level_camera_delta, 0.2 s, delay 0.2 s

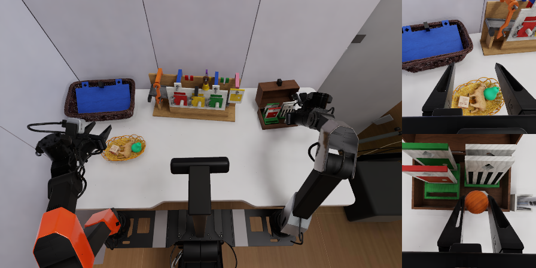R 396 780 541, -9 77 64, 99 1 13, 29. L -342 626 392, 19 30 93, 98 -3 -20, 55. Camera 855, 0 87 50, 100 0 0

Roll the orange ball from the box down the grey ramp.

R411467457516476498471 L584501531468528488501
